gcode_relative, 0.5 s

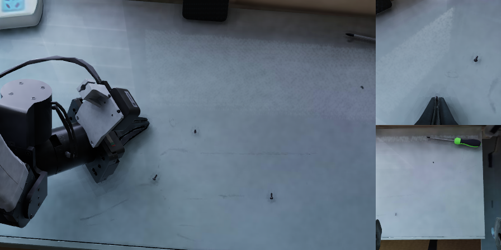R 272 -273 318, 46 1 -89, 1 -100 -1, 98. L 314 76 13, 54 -73 -42, -80 -59 1, 3. Camera 2 0 718, 41 1 -91, 8 -100 3

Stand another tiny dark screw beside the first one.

T2 G91 G1 X-3.4 Y0.4 Z-5.6 A0.1 B-0.1 C-0.3 S0.0
